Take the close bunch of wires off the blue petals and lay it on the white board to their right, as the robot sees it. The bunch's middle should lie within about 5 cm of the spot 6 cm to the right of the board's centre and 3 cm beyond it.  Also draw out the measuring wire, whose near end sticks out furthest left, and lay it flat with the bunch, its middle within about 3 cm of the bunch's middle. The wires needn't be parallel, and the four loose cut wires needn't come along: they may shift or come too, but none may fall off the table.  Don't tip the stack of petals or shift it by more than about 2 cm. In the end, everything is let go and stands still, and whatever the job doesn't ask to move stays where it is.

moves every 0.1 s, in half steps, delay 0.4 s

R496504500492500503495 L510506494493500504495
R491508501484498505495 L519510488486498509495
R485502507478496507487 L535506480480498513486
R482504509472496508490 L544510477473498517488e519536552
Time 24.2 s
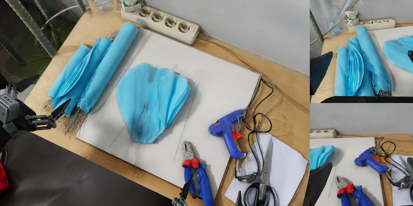C569 R538656267536526590593500463102e486630112 L447655323558525577580501439101e348634192

R479502511470496509484 L551506475473498517482e529544569
R479500508473496510489e640500530 L552504474476500518488
R480500510473498510484e744454534 L552506474473500517483
R480510506465494505489e770422568 L546522471471502528488e455458806
R477510508465492505485e726420598 L546528464467502533482e519468770
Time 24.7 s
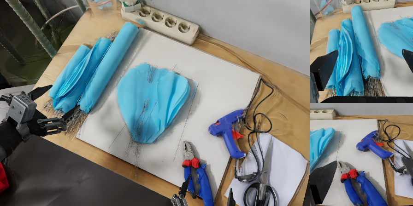C569 R535661267531547582594499465088e494632117 L452661318552547572581500442086e351638201

R482510505464492506490e678426612 L542532466466502536488e569478724
R486506509465494505485e627442614 L543528470467502533483e600490676
R490506511470494505489 L547520477469500529488e592420719
R489508512471494507484 L550512485473498524483e582344744
R489510509468496506489e559454605 L534514497478498526488e585330702
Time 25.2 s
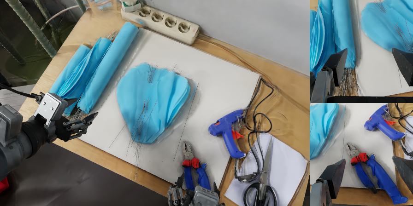C569 R528664268522571567595501467066e539623132 L464665311543569558582496443061e348636247

R492510510468496506475 L531518500478498526484e591372629
R493508511473498505480 L529520505479498523489
R499504510483500504487 L521514503487498513494
R501504509489498502500e520466539 L511518507493498507500e529466524
R499506503489498502500e520462535 L506524498491500508500e524464523
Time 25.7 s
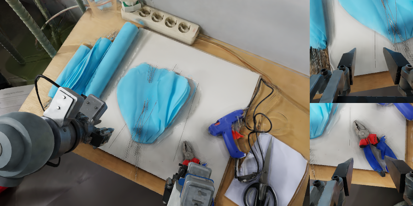C569 R523668268512590542596500472043e560611158 L475672301525591532583497444037e369615293

R501504502491500501500 L507520503493500507500
R501504502491500501500 L507518500493500504500
R497504502492500503500e511472524 L506516498493500504500e520470516
R499502503494500502500e515462524 L505514497493500504500e523458521
R503502501494500499500 L506510506498500504500
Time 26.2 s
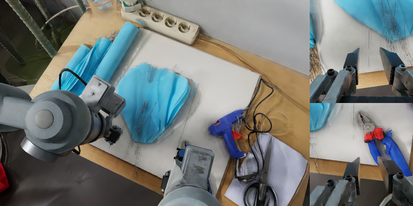C569 R521669269508595529596500473027e566604172 L479677300515597521584499445029e381603303

R501504502496500500500 L506514501496500505500
R498504501497500502500e511470517 L505512497495500503500e520470513
Re510470512 L503504501e513468513
R506500498 L500498507
hold
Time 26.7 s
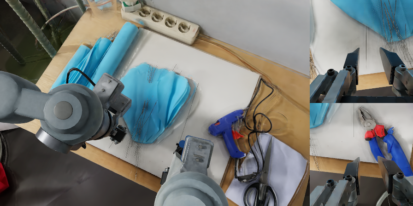C569 R520670270506597523596500474027e568599177 L480681299511598516584499445029e385598306

hold
hold
hold
hold
hold
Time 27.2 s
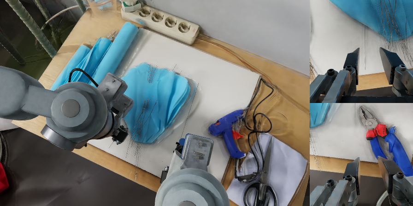C569 R520670270506597522596500474027e569596179 L481682299510599514584499445029e387595308

hold
L499504506501500502488
L499508510501500502488
Re509470511 L499508513500500500492e505476508
Re511460514 L500508514e506470510
R504498500 L496506517
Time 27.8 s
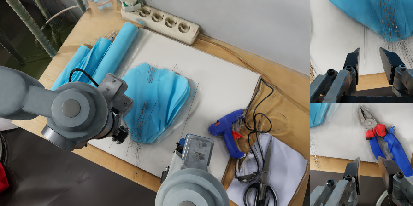C569 R520670270506597522596500474027e569595179 L481682299510599514584499445027e387594308

L495510508
Re509464514 L497514502
Re511452517 L498516501e509488504
R504498500 L497518499e510484505
R500500500 L498514504
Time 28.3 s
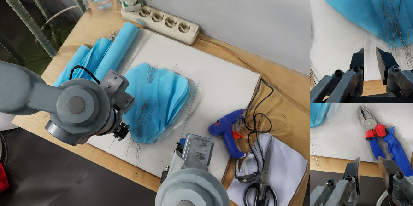C569 R520670270506597522596500474027e570591180 L481684302510598514584499445018e388591309

L497512502
Re508454516 L500510500
Re507450519 L499512498
R506498501 L499514498
L497514499e508492502
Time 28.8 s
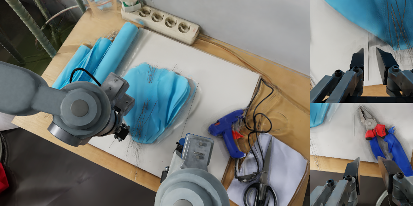C569 R520670270506597522596500474027e571586181 L481687302510598514584499445018e389589309

L499514498e509490504
L500500500
R500500500 L500500500
hold
hold
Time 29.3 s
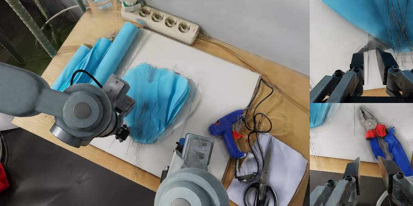C569 R520670270506597522596500474027e572582183 L482689302511598514584499445017e390589309

L498502501500500500483
L498502501500500500483
L498500501500500500491
hold
hold
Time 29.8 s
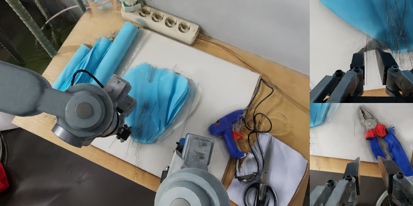C569 R520670270506597522596500474027e572580183 L482689302510598514584499445013e391588310

hold
L500488500
L499476498
R486504509499496498500 L492450505
R471510518497494499500 L481434512
R469510518498494501500e496486545 L484440515
R465514522497492499500e490484556 L467464519
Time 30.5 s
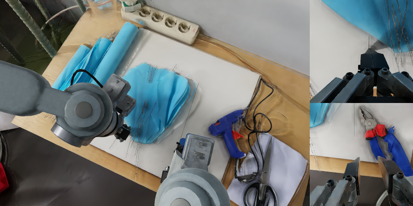C569 R520670270506597522596500474027e572580184 L481688302510599514584499445000e390587310

R454518532496488498500 L448478526
R448520533496488500500 L443484529
R451520531496490500500 L445486525
R451522531496490500500e476492570 L445486525
R453520527497490499500e475484565 L449488525
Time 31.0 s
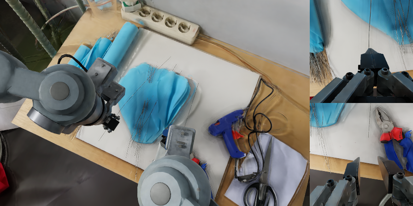C569 R512672274504598521598500480027e570579194 L474677306510599514584499445000e382581310

R477512519499494498500 L469490515
R482516513499496498500 L488496503
R482520513499496498500 L500498500
R479520511e484492531 L502498499e501484502
R484518508e487484527 Le502482503
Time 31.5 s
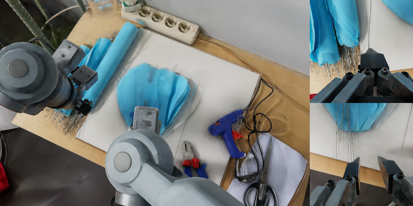C569 R499677282502598518599500489027e565579210 L461674313510599514584499446000e367578307

R491512508499498498500
R492512505 L503498498
R490510506
R489512505498498501500e490486518
R490512506e490482521
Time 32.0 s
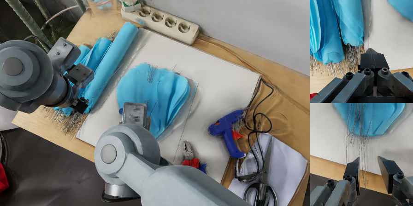C569 R495681284502598518600499491027e561578217 L459674313510598514584499446000e366575307

R499506506
Le501486502
Le501488502
hold
hold
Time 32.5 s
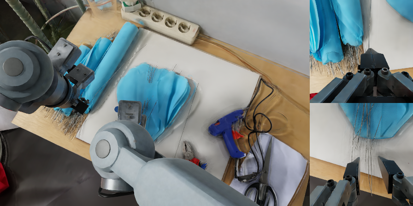C569 R493684286502599517600500492027e559577221 L460674313510598514584499445000e366575307

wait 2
R498506501
R499512503
R501516502501498502500
R503512501
R503510498e496484509
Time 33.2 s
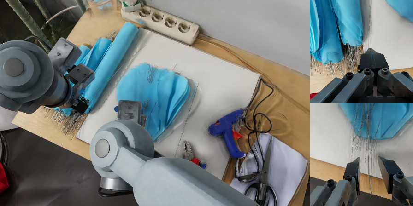C569 R492684286502599517600499492027e559577221 L460674313510598514584499445000e366574307

R502510499e494480513
R504510500
R503512501
R500512500
R499512498
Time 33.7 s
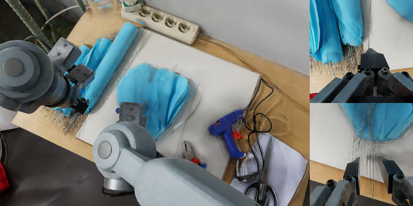C569 R492687286501598517600501493027e559577222 L460674313510598514584499445000e366574307

R501512497e495490510
R500500500
R500500500500500500500
hold
hold
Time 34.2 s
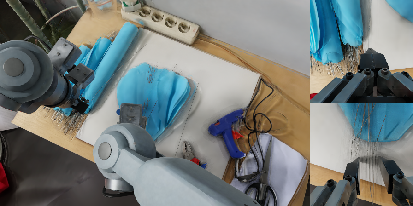C569 R492689287501598518600500493027e558576223 L460674313510598514584499445000e366574307

R500502500500500500474
R500502500500500500474
R500500500500500500484
R500500500500500500491
R500500500500500500491
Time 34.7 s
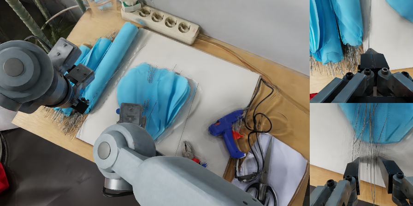C569 R492689287501598518600501493021e557574224 L460674313510598514584499445000e366574307

R500500500500500500491
R500490500
R500482500
R500466500
R500456500
R501454502
R501456502
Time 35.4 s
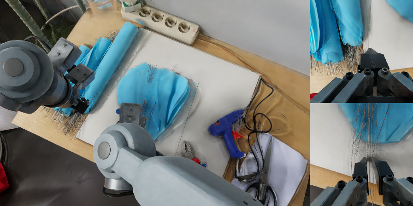C569 R492688287501598518600501493010e557573224 L460674313510598514584499445000e366574307

R501474502
R499490503
R501498497
hold
R512498500500506500491
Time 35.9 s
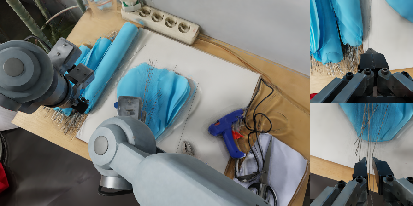C569 R492679287500598518600501493010e559569223 L460674313510598514584499445001e366574307

R524498504499512498491
R540498510497520499491
R551498517498528501491
R562498520500532500491
R558498517499530498491
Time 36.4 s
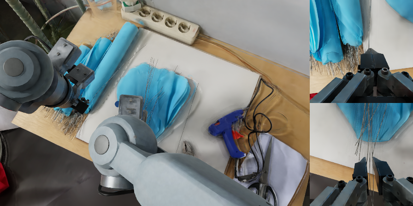C569 R493678287501598518600501490010e559568222 L460674313510598514584499445000e366574307

R557498516499530498491
R556498517499530498491e512534478
R535500511500518500491e510540479
R520514509499512503491
R523522507498514501491
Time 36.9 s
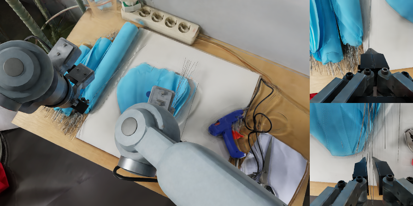C569 R506678290505599515594500466010e561569219 L460674313510598514584499445001e366574307

R522518505500512500491
R508518502e502536492
R503522501e499542491
R499522498
R501516502
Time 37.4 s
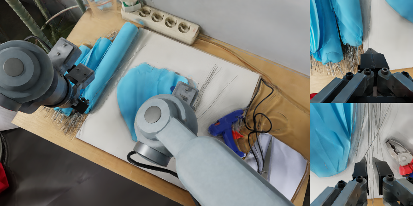C569 R514681293508599513588500452010e563575216 L460674313510598514584499445001e366574307

R501514502
R500510500
R500512500e498524497
R499512503e497528495
R499512498
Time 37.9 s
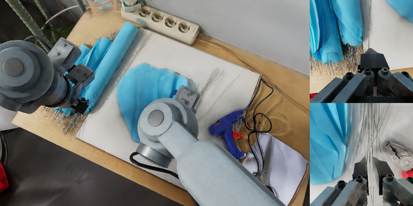C569 R515685293508599514587500451010e562581214 L460674313510598514584499445001e366574307

R503504501
hold
hold
hold
R500500500500500500514
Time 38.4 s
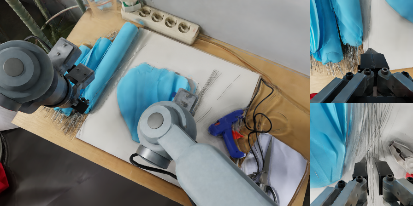C569 R515688293508599513587500451010e562584214 L460674313510598514584499445001e366574307

R500500500500500500509
R500500500500500500507
hold
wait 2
R500486500 L517500494
R500472500 L536500489500496500500
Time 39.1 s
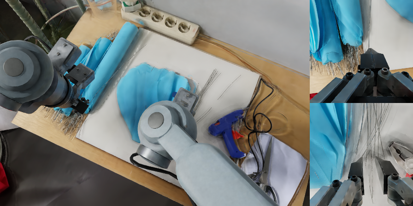C569 R515688293507599514587500451019e562584214 L460674313510598514584499445001e367574307

R505454497 L554500485502494499500
R509444492 L562502482502494499500
R511440491 L567502479500494500500
R503460493e508490486 L543502489
R517476482505500497500e515496467 L543502489500494500500
R531484464505500497500 L554502485499492503500
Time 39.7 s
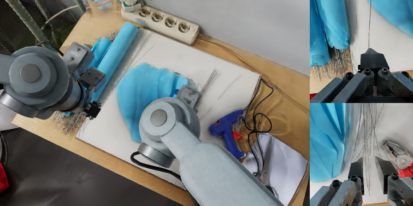C569 R516682292508599513587500451019e563582212 L468674310510598515585499448001e375575309

R538484455505500497500 L570500477500494500500
R521488473 L544500491e542520499
R518490472504498500500 L540502491500494500500e541524498
R531486466506498498500 L555504486498492501500
R543486456505500497500 L570502477498492501500
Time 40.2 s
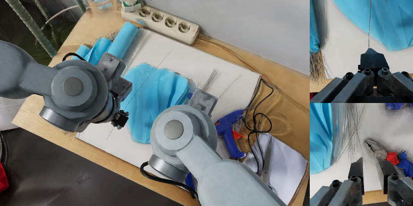C569 R523674287510598516587499450019e568578203 L483674305509598515588499452001e391577311

R521490473 L541502490
R520492471502498499500 L543502489500494500500
R530488465505498497500 L555502486500492500500
R541486457505500497500 L570500477500494500500
R518490472 L542502492e541524486
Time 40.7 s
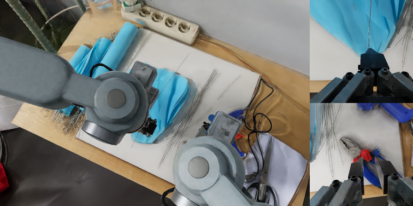C569 R532671279512597520586499450019e572575189 L497674300509598515590499456001e406581310

R524490471504500500500 L540516491500494500500e539534483
R536486460506498498500 L548530486500492500500
R542486454505500497500 L554530480500494500500
R530488465505500497500 L528530496
R521490470 L505532504
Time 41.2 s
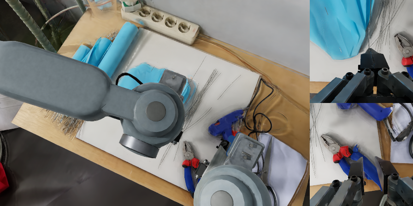C569 R540668271514596523587499450019e574573176 L510674297508598516592499461001e419584307

R517492475503500501500 L496530505e499530491
R515492483504500500500 L497524499e499528491
R512494485 L498520497
R508496486 L500516500
R507496489502498499500 L498514501
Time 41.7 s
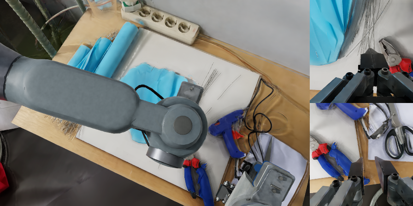C569 R549665262517595527587499450019e573571160 L518681294508598517593499464001e427589303

R503498493 L498510501
L498512501
R496500500 L498516501
Re500488504 L497520499
Re500486504 L497512499
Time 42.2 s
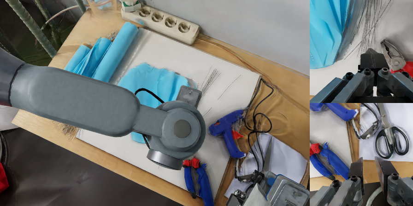C569 R553664258518594529587499450019e572570154 L518685294508598517593499464001e427593302

L497506499
hold
hold
hold
hold
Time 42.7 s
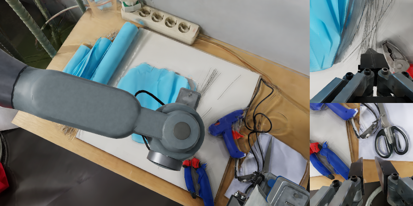C569 R553664258518594529587499450019e572569154 L518687294508598517593499464001e427594302

hold
hold
hold
L501500502500500500514
L501500502500500500509
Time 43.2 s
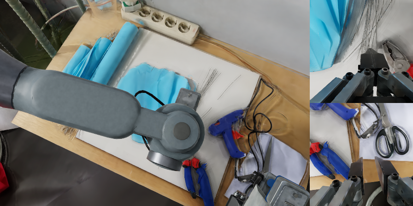C569 R553664258517594529587499450019e572568154 L517688294508598517593499464001e427594302

L500500500500500500506
hold
hold
hold
L500484500
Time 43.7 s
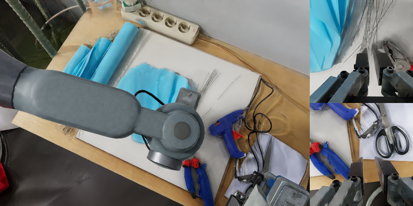C569 R553664258517594529587499450019e572568154 L517688294507598517593499464009e427594302

L500468500
L488434503
L470410505502502499500
L453428504503506498509
L441458500505510497509
L432474498504510500506
